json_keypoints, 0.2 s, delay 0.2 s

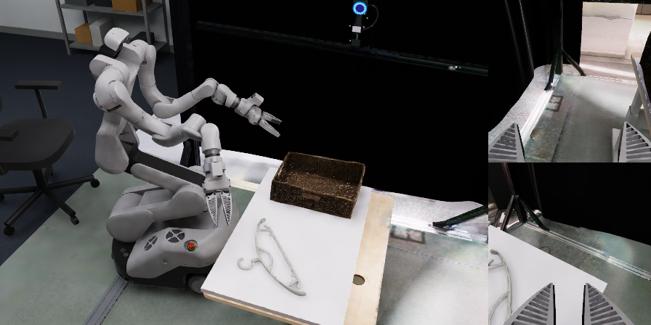R 360 -564 184, 24 -74 -63, -95 -31 0, 34. L 520 224 127, 86 0 -52, 0 -100 0, 118. Base. Camera 581 -1762 1272, -10 82 -56, 99 12 0
{"right": {"points": [331.0, -475.1, 259.0, 385.8, -555.7, 184.0, 334.9, -572.3, 183.8]}, "left": {"points": [417.7, 224.4, 189.0, 520.4, 155.1, 127.0, 520.2, 293.4, 126.6]}, "base": [0.0, 0.0, 0.000]}

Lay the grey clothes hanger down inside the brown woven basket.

{"right": {"points": [331.0, -475.1, 258.9, 386.3, -555.5, 183.9, 334.6, -572.4, 183.7]}, "left": {"points": [417.8, 224.4, 189.2, 520.5, 155.1, 127.2, 520.3, 293.5, 126.7]}, "base": [17.2, 9.6, 0.021]}
